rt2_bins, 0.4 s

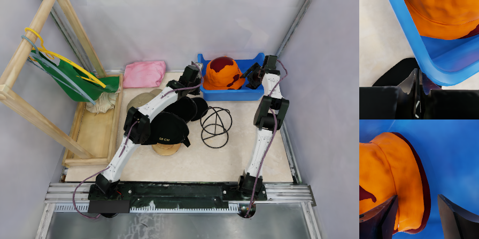R 613 -395 85, 66 16 -73, -48 -66 -58, 60. L 526 -116 116, 66 -45 -60, -42 -89 20, 0. Camera -166 -38 983, 50 2 -87, 1 -100 -2

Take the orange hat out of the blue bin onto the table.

0 129 129 130 130 128 128 79 128 128 127 128 128 128 255
